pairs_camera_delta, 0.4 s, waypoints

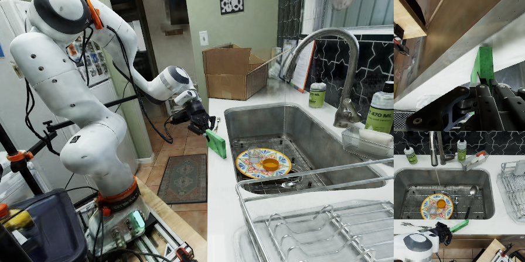R 52 29 773, 42 85 -32, 88 -31 35, 7. Camera 659, -14 -89 -43

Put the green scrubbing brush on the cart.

position x=+0 y=+0 z=-1 rotation rx=-0.1 ry=-0.2 rz=+0.0 grip=-2
